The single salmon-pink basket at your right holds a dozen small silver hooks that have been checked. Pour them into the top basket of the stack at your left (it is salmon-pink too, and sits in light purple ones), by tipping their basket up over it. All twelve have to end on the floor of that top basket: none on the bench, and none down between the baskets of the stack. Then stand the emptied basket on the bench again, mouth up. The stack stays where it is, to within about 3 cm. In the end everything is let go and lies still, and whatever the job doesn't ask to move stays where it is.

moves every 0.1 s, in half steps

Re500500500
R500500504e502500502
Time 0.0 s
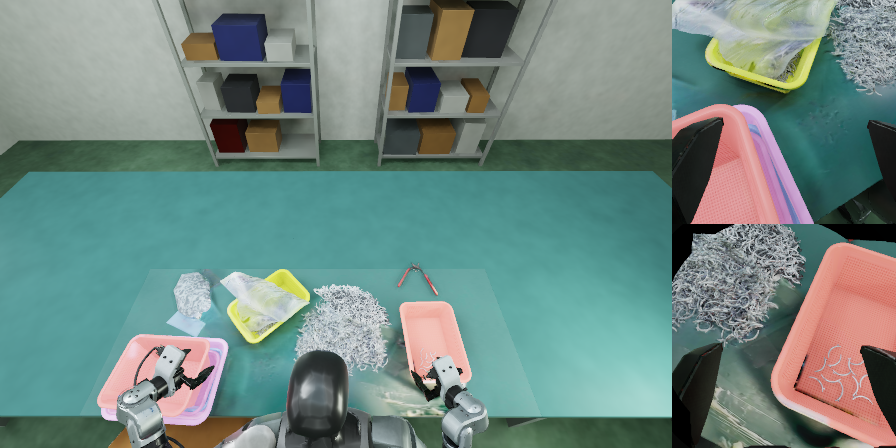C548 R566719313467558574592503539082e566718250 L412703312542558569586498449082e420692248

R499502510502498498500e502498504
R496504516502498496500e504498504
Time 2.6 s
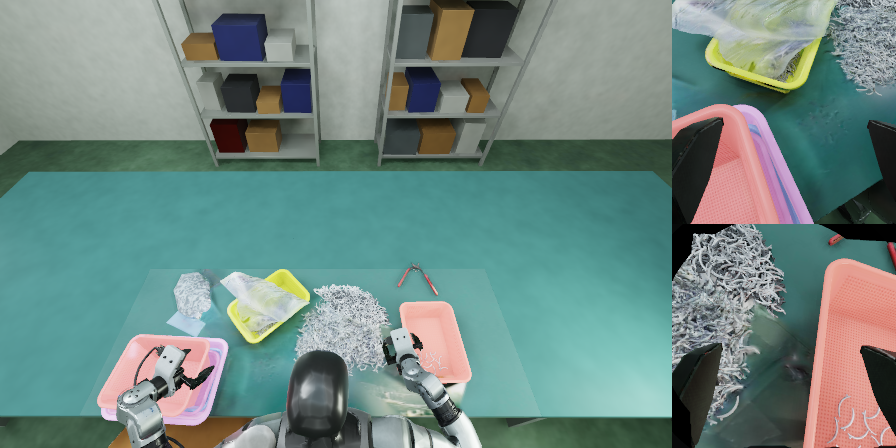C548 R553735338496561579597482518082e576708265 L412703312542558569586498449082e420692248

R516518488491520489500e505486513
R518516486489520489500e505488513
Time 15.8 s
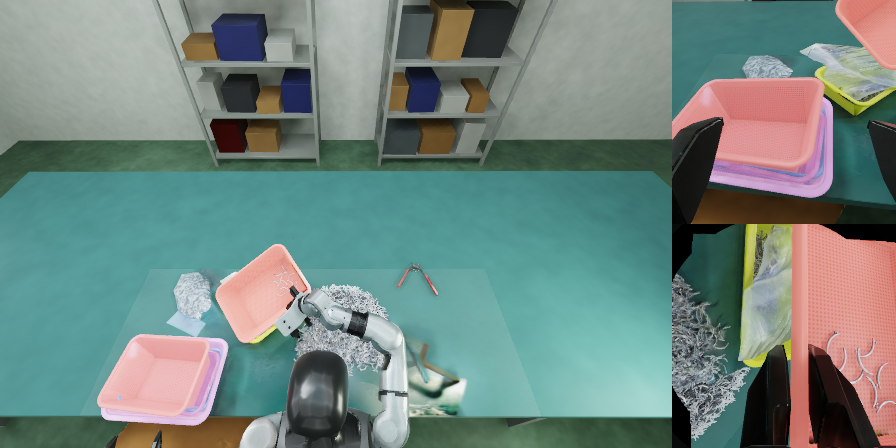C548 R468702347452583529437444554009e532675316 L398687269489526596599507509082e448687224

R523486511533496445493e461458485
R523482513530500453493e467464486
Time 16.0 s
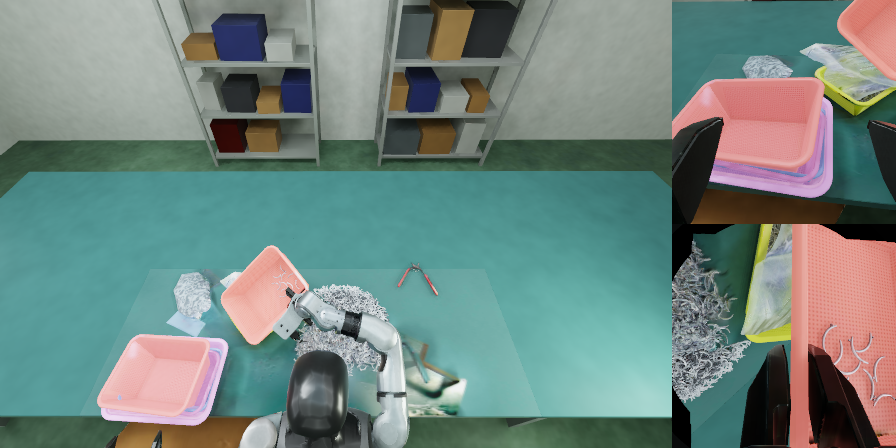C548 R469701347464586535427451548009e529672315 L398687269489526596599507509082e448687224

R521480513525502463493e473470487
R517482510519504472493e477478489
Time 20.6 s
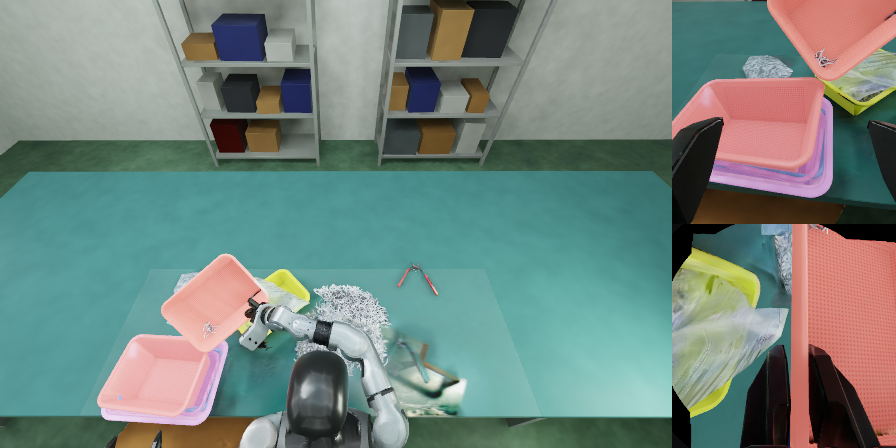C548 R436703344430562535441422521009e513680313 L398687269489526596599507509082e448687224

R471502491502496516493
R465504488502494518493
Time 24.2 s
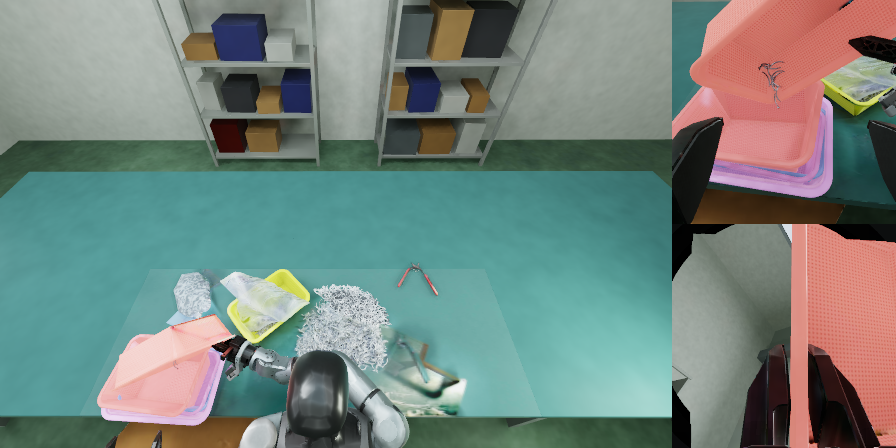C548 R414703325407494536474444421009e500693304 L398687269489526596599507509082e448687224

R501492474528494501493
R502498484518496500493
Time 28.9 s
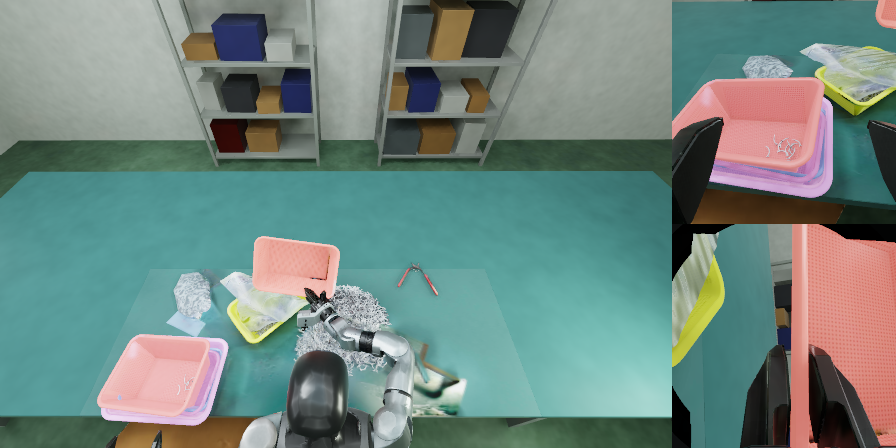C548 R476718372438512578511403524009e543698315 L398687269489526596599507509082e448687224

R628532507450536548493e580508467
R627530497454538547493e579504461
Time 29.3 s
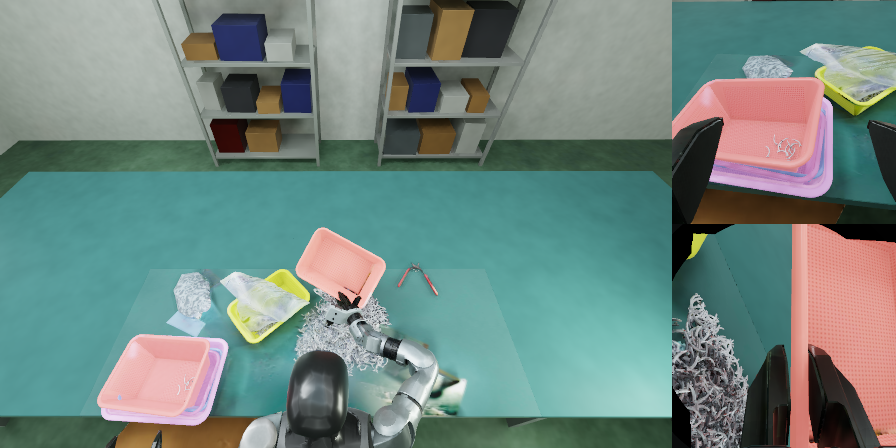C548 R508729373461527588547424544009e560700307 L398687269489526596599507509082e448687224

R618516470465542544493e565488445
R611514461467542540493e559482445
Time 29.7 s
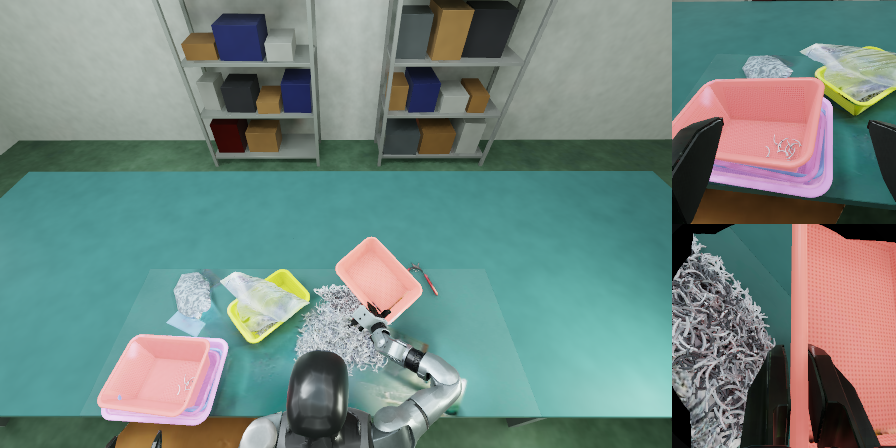C548 R532735366481541589573445540009e570696296 L398687269489526596599507509082e448687224

R587504444476542531493e537470444
R577502441479542528493e530466447
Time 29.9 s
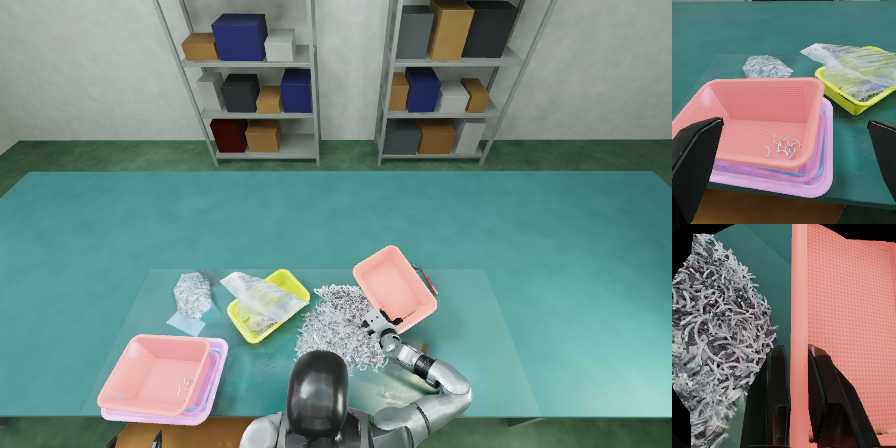C548 R542736360491548588582454533009e574694291 L398687269489526596599507509082e448687224

R568500439479540522493e522464450
R564500439480538518493e518462452
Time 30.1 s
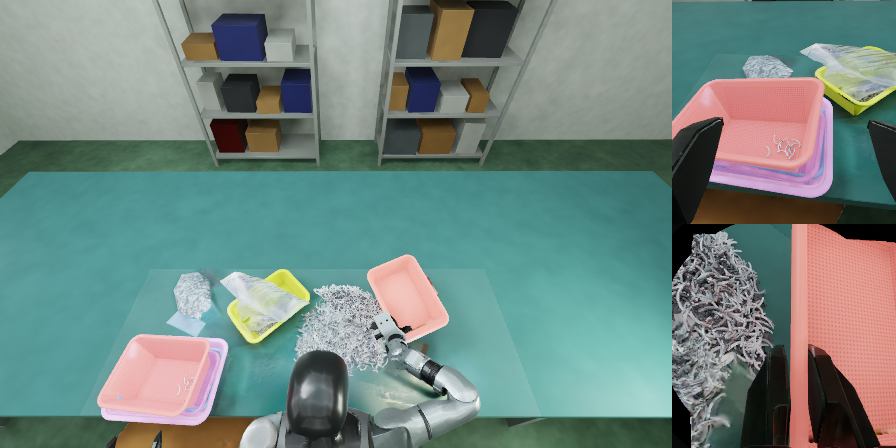C548 R547737356498552585587459527009e576691287 L398687269489526596599507509082e448687224

R555498440482534516493e513462455
R547498441484532514493e509462461
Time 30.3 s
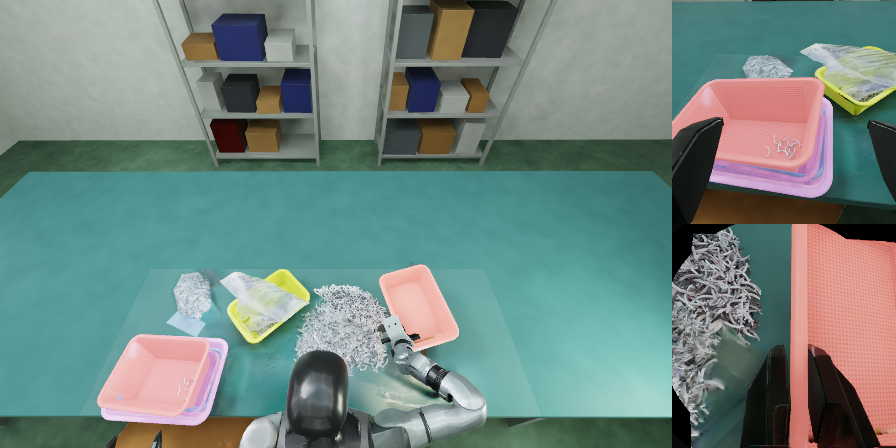C548 R555738349508560580592464518009e577687282 L398687269489526596599507509082e448687224

R539496446487528511493e504464466
R530496449487526509493e501466472
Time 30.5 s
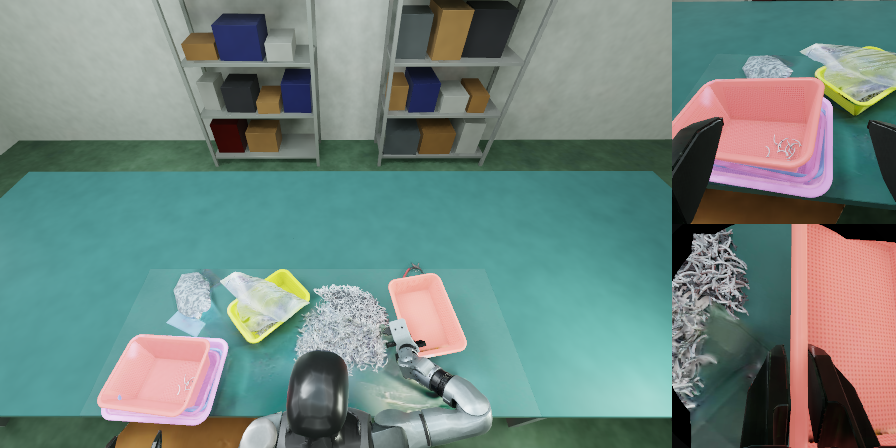C548 R559738345512563577593467513009e577684280 L398687269489526596599507509082e448687224

R525496455487522507493e499470476
R519498460489520505493e498474482
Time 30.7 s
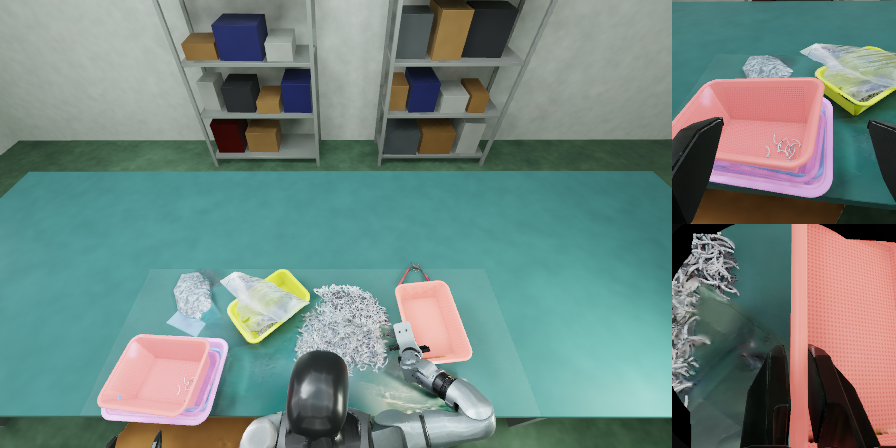C548 R562738340518567572595468506009e577681277 L398687269489526596599507509082e448687224

R514498467492516503493e498480486
R509500475494512503493e497486490
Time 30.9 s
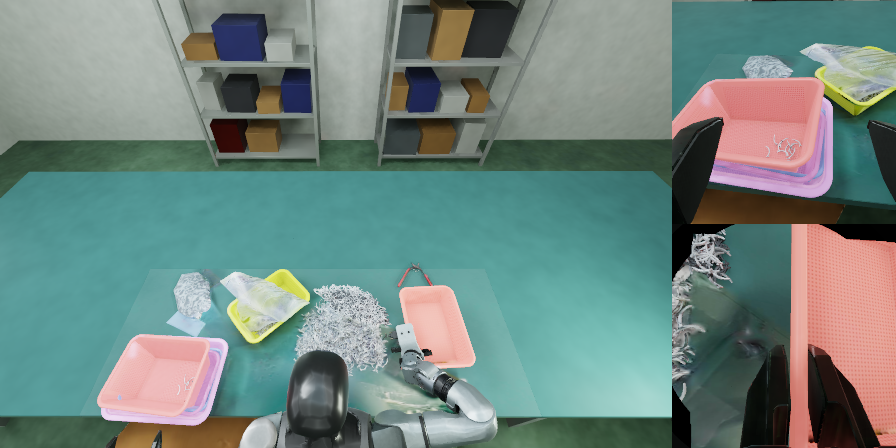C548 R563737338520568570595469503009e577680277 L398687269489526596599507509082e448687224

R506500483496508504493e499490492
R501498492e498496496
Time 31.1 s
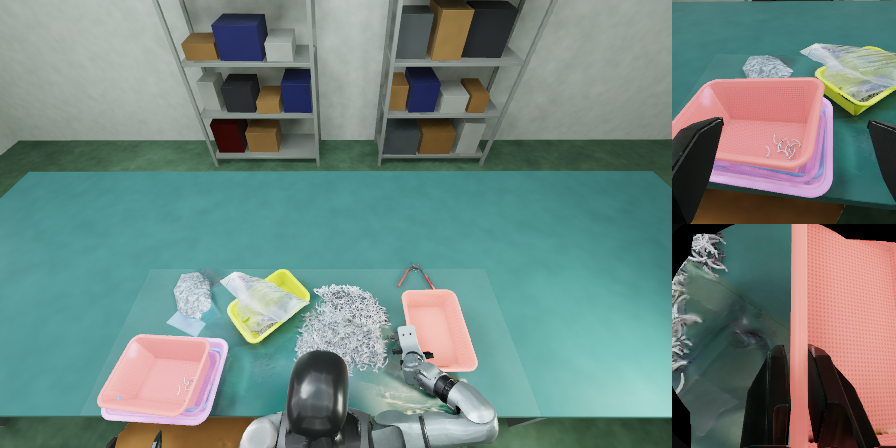C548 R564738336522571567595470501009e577679276 L398687269489526596599507509082e448687224

R498496500
R498496502
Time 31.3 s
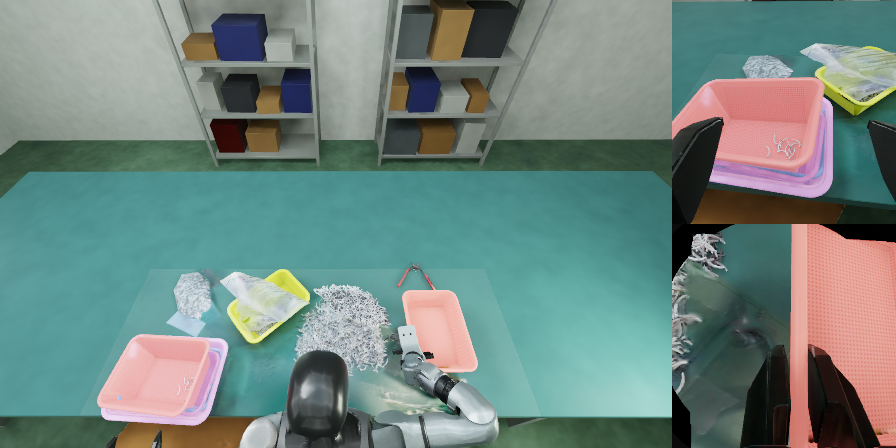C548 R564738336522571568595470501009e577678276 L398687269489526596599507509082e448687224

hold
hold
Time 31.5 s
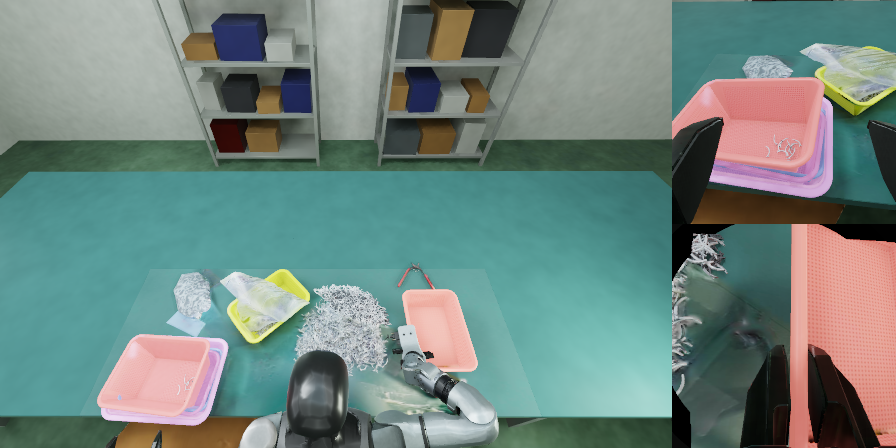C548 R564737336522570568595470501009e577678276 L398687269489526596599507509082e448687224

hold
hold
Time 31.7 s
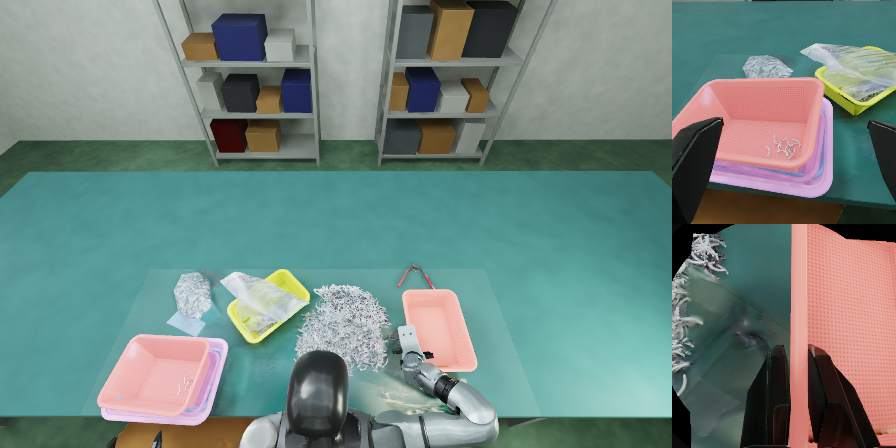C548 R564737336521570568596470501009e577678275 L398687269489526596599507509082e448687224

hold
hold
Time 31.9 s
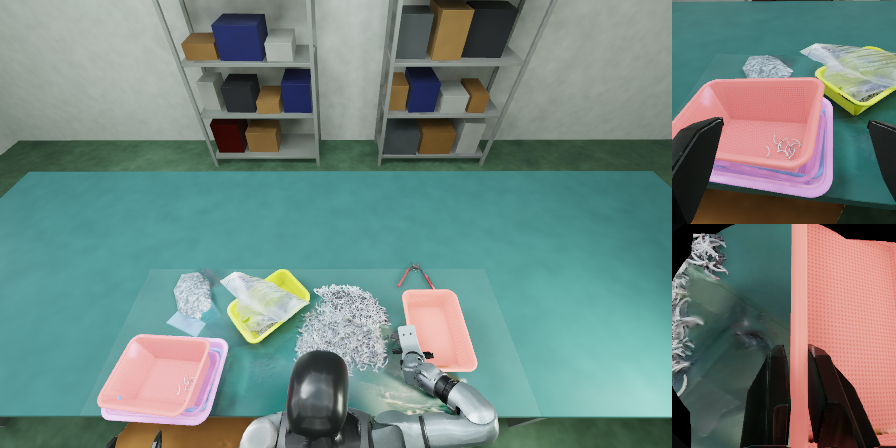C548 R564737336521570568596471501009e577678275 L398687269489526596599507509082e448687224

R500512496
R499524494
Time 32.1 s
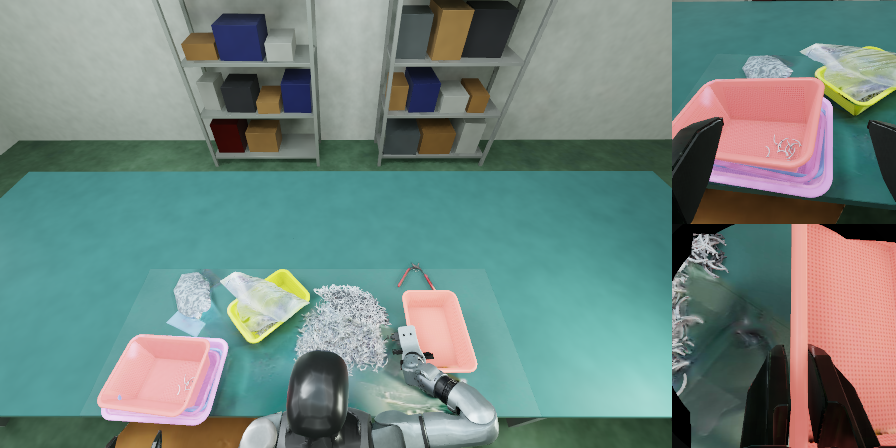C548 R564738336521570568596471501009e577679276 L398687269489526596599507509082e448687224

R499532494
R499532494
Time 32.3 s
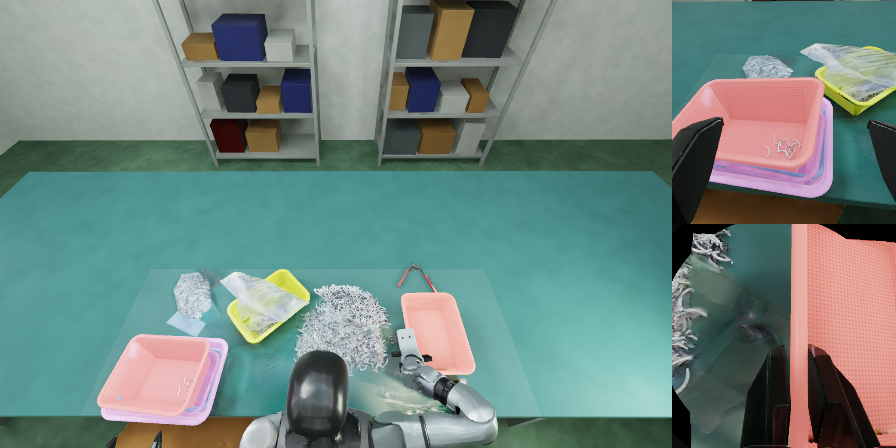C548 R564741335521571568596471501009e577681276 L398687269489526596599507509082e448687224

R503532494
R502526496
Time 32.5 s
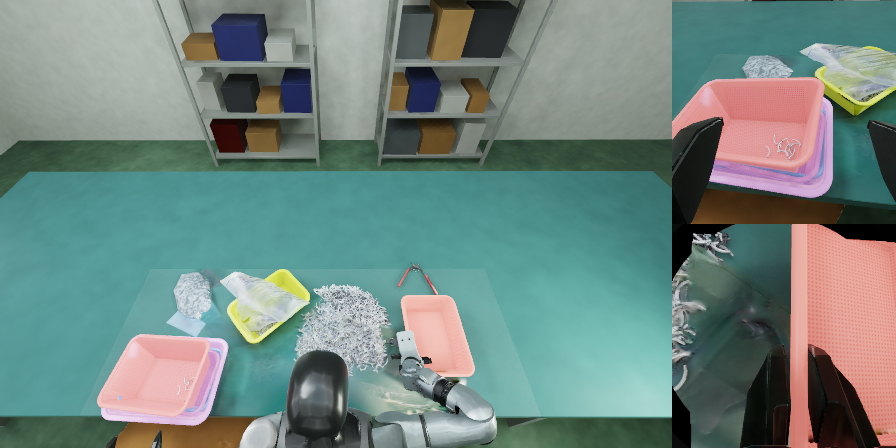C548 R564744334521571568596471501009e578683276 L398687269489526596599507509082e448687224

R500526496
R502528496
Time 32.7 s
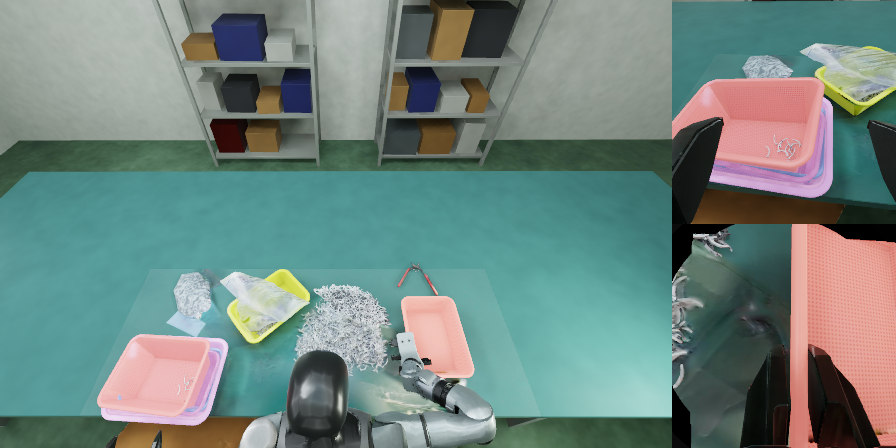C548 R564746334521570568596471501009e578684277 L398687269489526596599507509082e448687224

R499534494
R501532494
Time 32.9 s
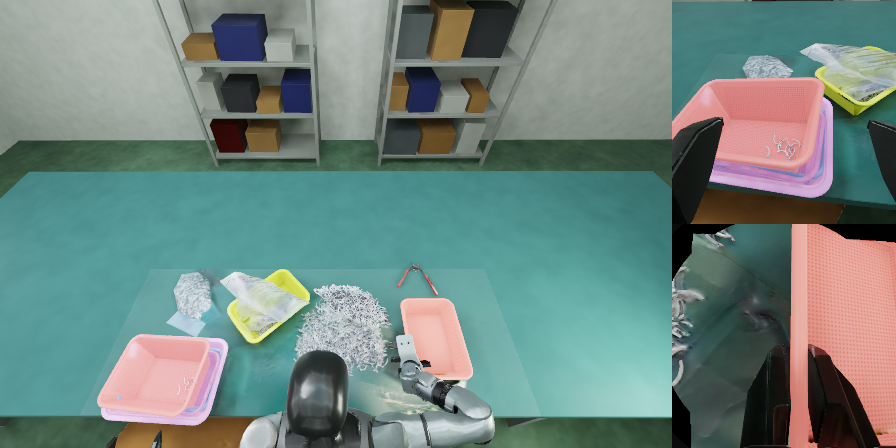C548 R564749333521570568596471501009e578687277 L398687269489526596599507509082e448687224

R501532492
R501526494
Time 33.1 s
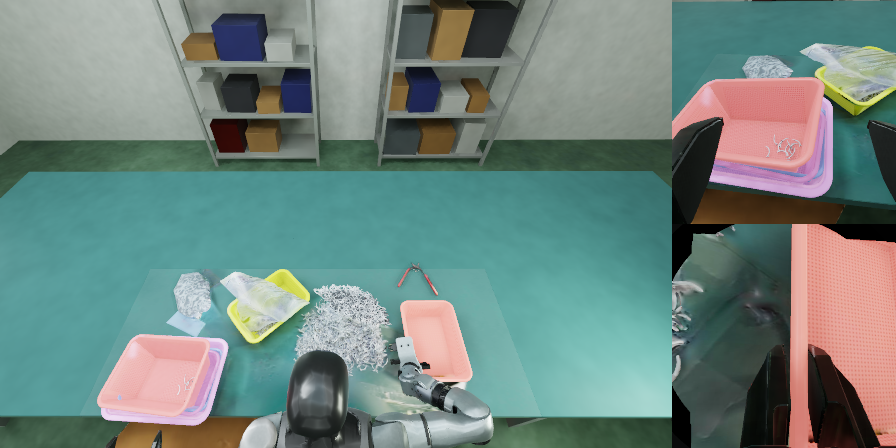C548 R564751333521570568596471500009e578688277 L398687269489526596599507509082e448687224

R498520496
R500516498
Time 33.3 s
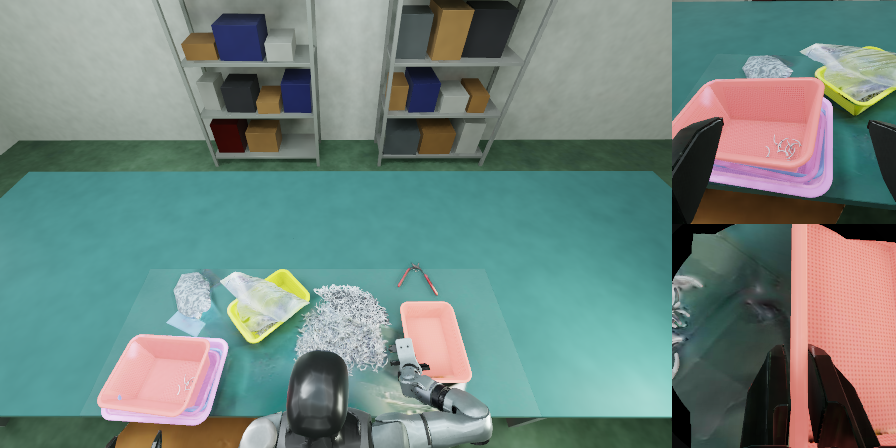C548 R564753332521570568596470500009e578690277 L398687269489526596599507509082e448687224

R498512498500500498525
R498508498500500498525
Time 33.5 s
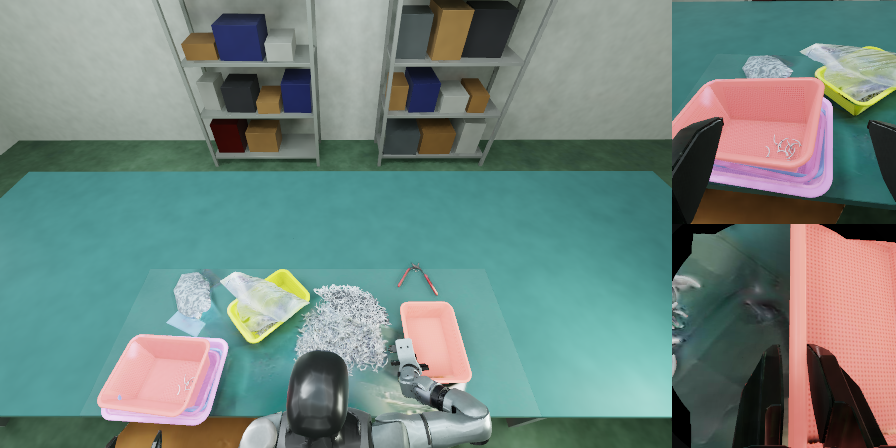C548 R564754333522569569595470500022e578691277 L398687269489526596599507509082e448687224

R496506496498498500519
R496506496
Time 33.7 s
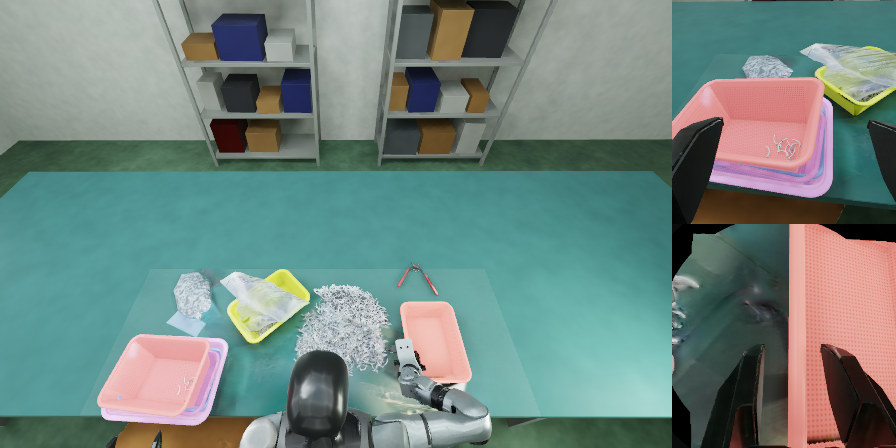C548 R565754333523569569595469500032e578691277 L398687269489526596599507509082e448687224

R496506496
R496506496
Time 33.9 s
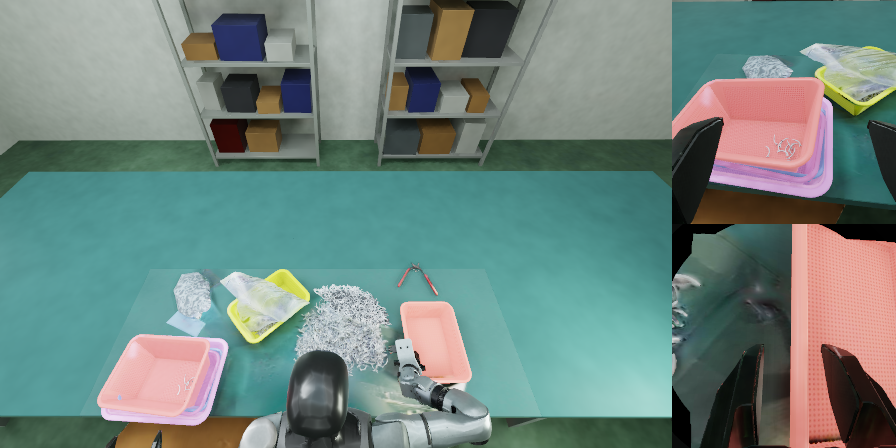C548 R564754332522569569595470500033e578691277 L398687269489526596599507509082e448687224

R498504496
R494492499500500500509
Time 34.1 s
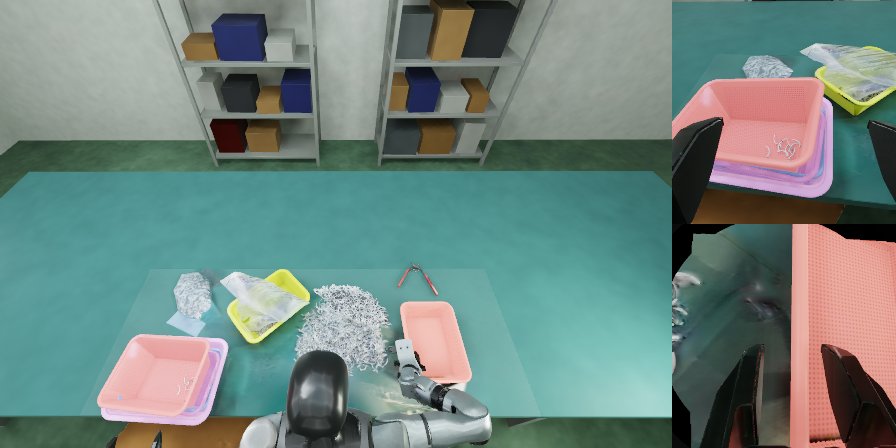C548 R564754332522570568595470500033e578691277 L398687269489526596599507509082e448687224

R490480501500500500509
R488470503500500500505
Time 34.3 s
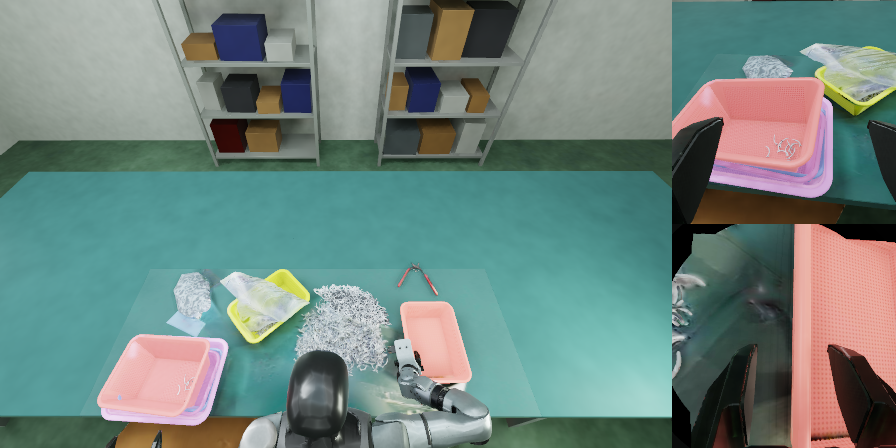C548 R564753332522569569595469501041e578690277 L398687269489526596599507509082e448687224

R489468505
R489468505500500502517
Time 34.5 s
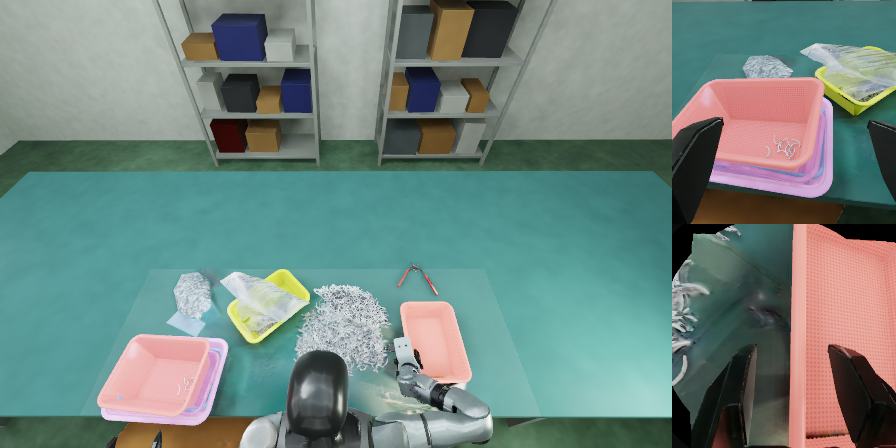C548 R563750333522569569595469501045e578688277 L398687269489526596599507509082e448687224

R489468507500500502517
R489466507500502500509
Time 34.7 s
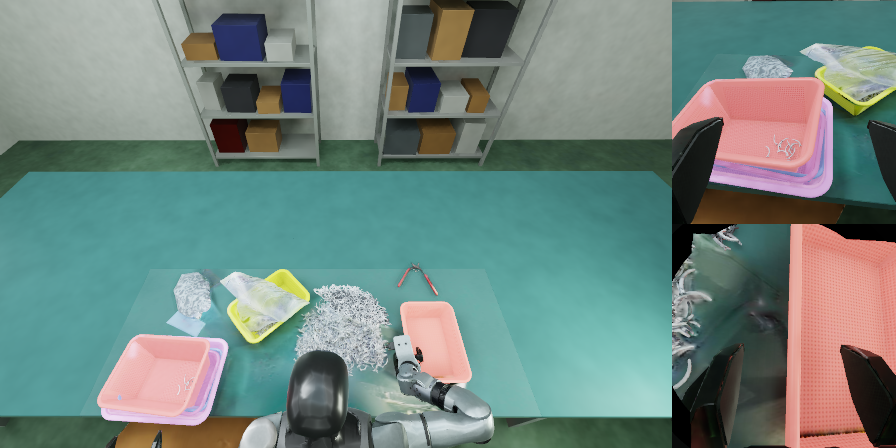C548 R562747333521569569595469501057e578686277 L398687269489526596599507509082e448687224

R487466507
R487466505
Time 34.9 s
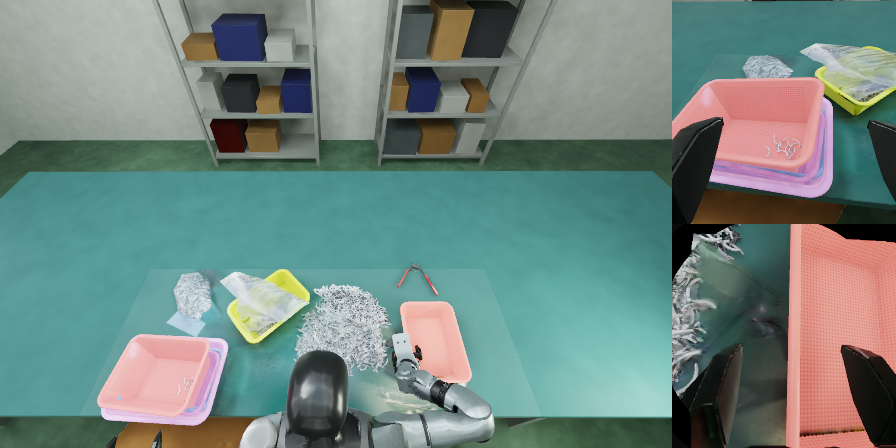C548 R561745334522569569595469501057e578685277 L398687269489526596599507509082e448687224

R489464505
R490470503
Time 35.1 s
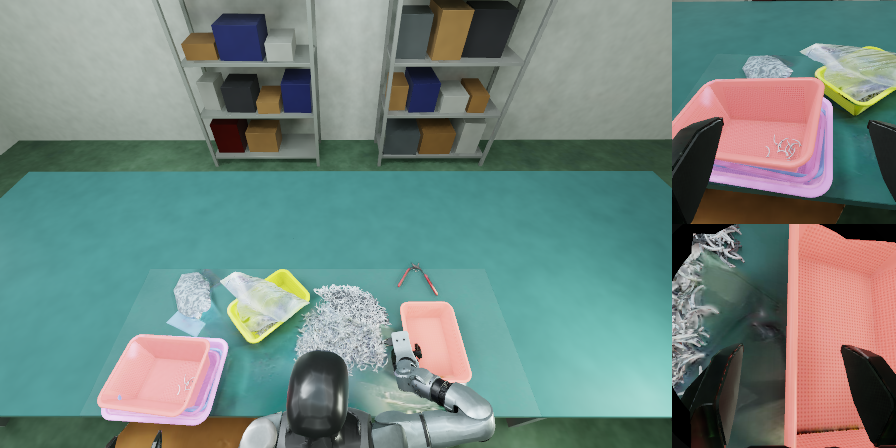C548 R560742334522569569595469501057e578684277 L398687269489526596599507509082e448687224

R494480503
R496490502
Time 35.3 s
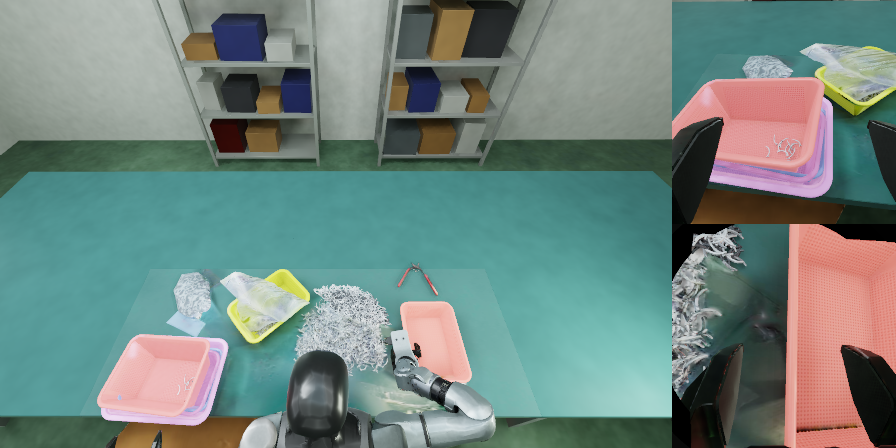C548 R559740334522570568595469501057e578683277 L398687269489526596599507509082e448687224

R500494502
R500494502
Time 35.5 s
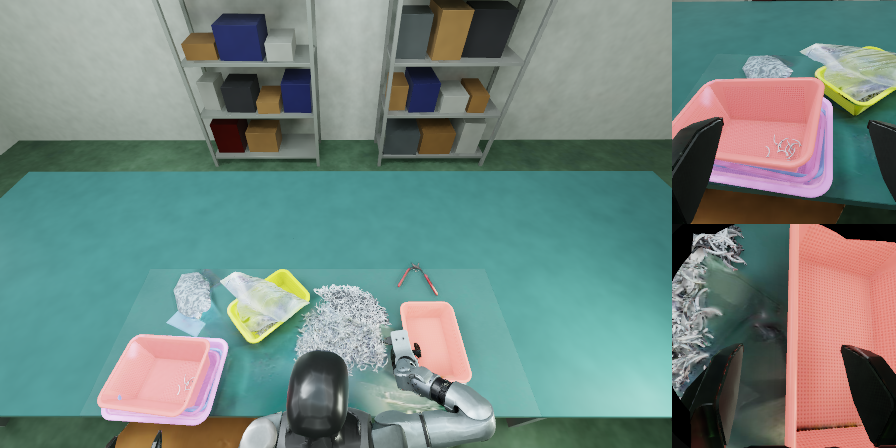C548 R559740334522570568595469501057e578683277 L398687269489526596599507509082e448687224

R500494504
R500494504
R500496502
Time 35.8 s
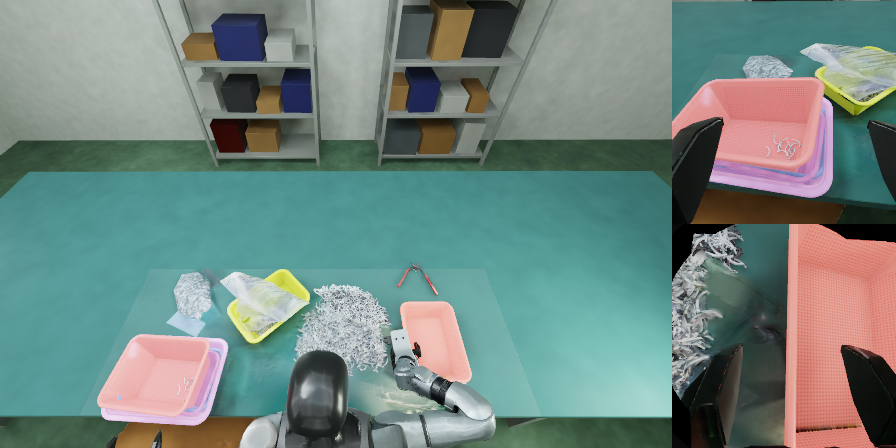C548 R559740334522569568595469501057e578683277 L398687269489526596599507509082e448687224

hold
hold
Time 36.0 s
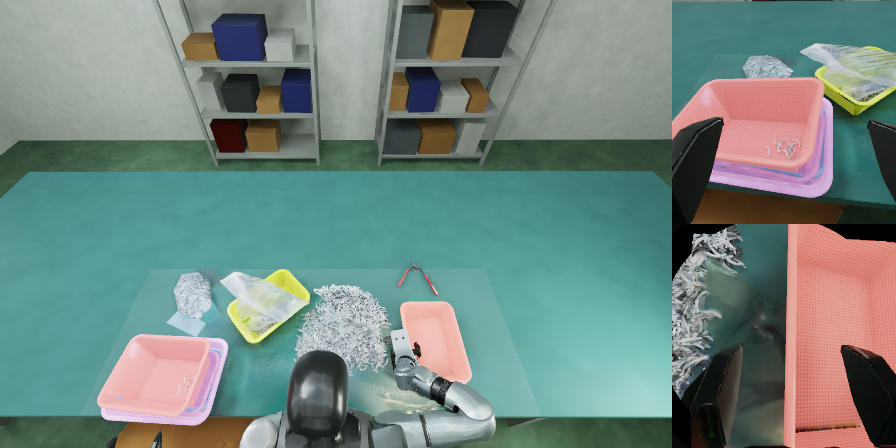C548 R559740334522569569595469501057e578683277 L398687269489526596599507509082e448687224

hold
hold
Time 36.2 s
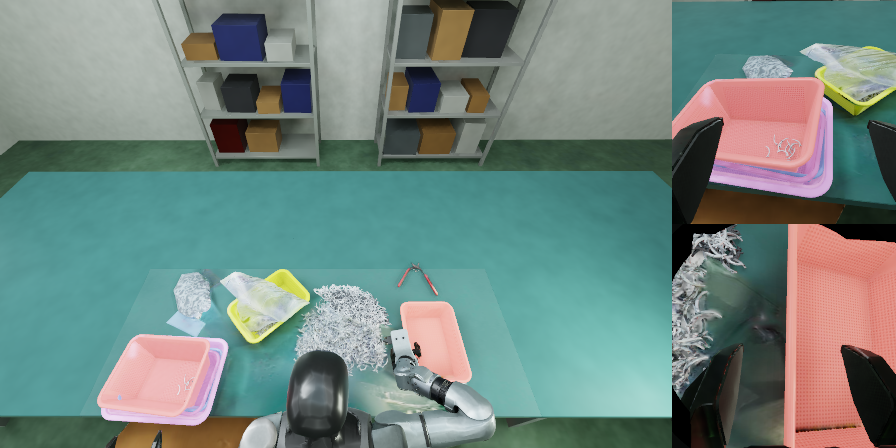C548 R559740334522569569595469501057e578683277 L398687269489526596599507509082e448687224

hold
hold
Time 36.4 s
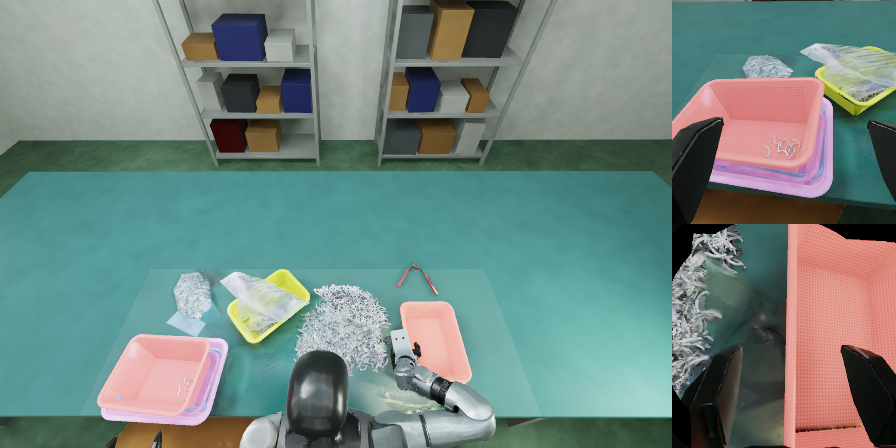C548 R559740334522569569595469501057e578683277 L398687269489526596599507509082e448687224

hold
hold
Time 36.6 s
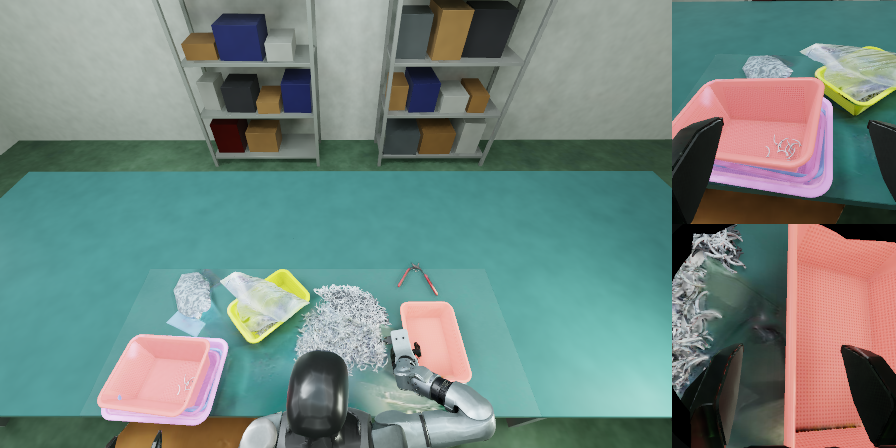C548 R559740334522569569595469501057e578682277 L398687269489526596599507509082e448687224

hold
hold
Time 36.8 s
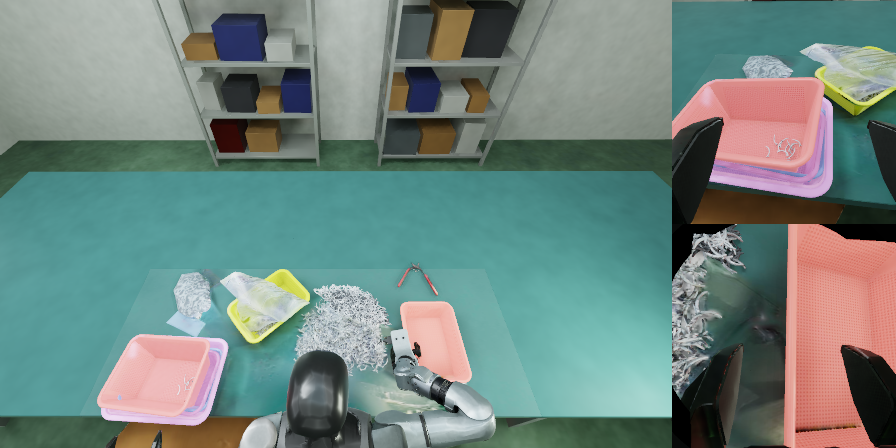C548 R559740334522569569595469501057e578682277 L398687269489526596599507509082e448687224

hold
hold
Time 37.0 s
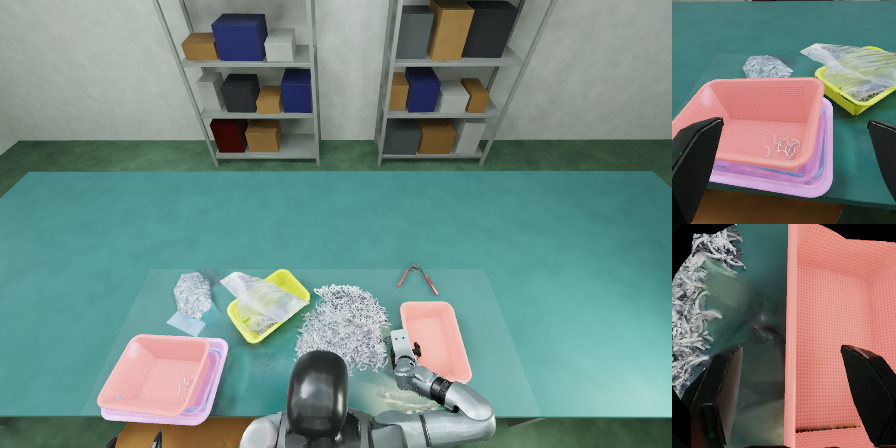C548 R559740334522569569595469501057e578682277 L398687269489526596599507509082e448687224

done
